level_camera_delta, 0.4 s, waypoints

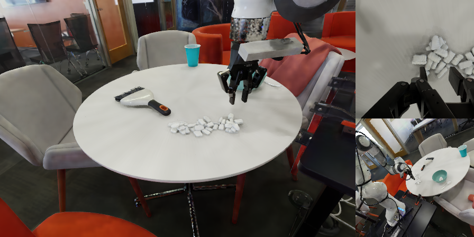R 163 269 492, -1 100 0, -97 0 -22, 37. Camera 371, -4 55 83, 100 7 0

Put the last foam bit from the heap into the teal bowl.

R494520473500505499499
